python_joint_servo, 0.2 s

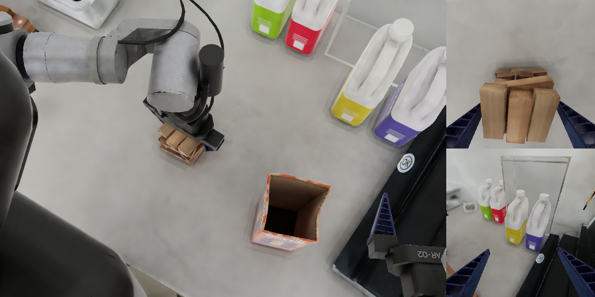R joints 43 -72 -13 -108 -8 -28 -40, 347 -406 255, 88 40 -26, 42 -91 4, 103. L joints -55 16 -54 -80 47 93 30, 323 2 50, 1 0 -100, -8 -100 0, 103. Camera 113 -201 852, 26 14 -95, 48 -88 0
right.servo_j([0.757, -1.254, -0.228, -1.892, -0.147, -0.492, -0.699])
right.gripper.move(0.103)
left.servo_j([-0.968, 0.278, -0.947, -1.398, 0.812, 1.628, 0.515])
left.gripper.move(0.103)

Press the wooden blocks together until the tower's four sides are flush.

left.servo_j([-0.953, 0.257, -0.968, -1.332, 0.794, 1.575, 0.541])
